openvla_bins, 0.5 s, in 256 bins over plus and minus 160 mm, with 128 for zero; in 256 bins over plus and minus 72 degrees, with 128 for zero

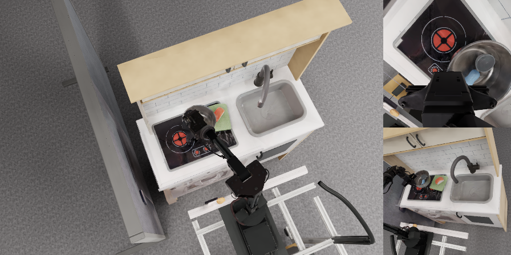R 6 20 1214, 1 32 95, 38 -88 29, 6. Camera 1341, 0 -30 -95

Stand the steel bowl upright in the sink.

231 145 125 127 128 128 0
